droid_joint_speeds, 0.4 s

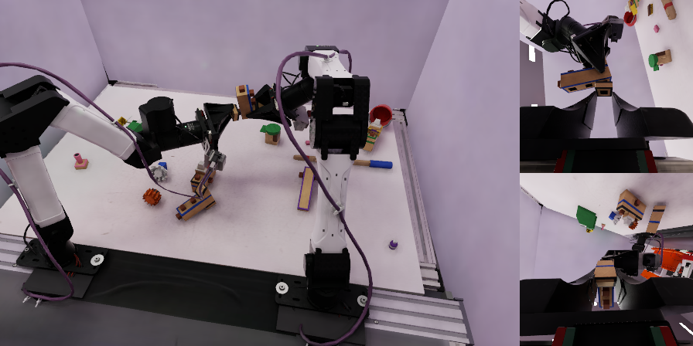R joints 10 119 108 -73 -53 78, 381 -86 215, -6 80 -60, -92 -28 -28, 31. L joints -43 97 42 54 17 106, 357 -32 216, 52 -86 -4, 22 18 -96, 30. Camera -346 -219 727, 70 11 -71, 15 -99 0

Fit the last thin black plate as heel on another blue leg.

[0.01, 0.00, 0.00, -0.02, 0.00, -0.02, 0.79, 0.25, 0.37, 0.04, 0.66, 0.65, -0.14, 0.79]
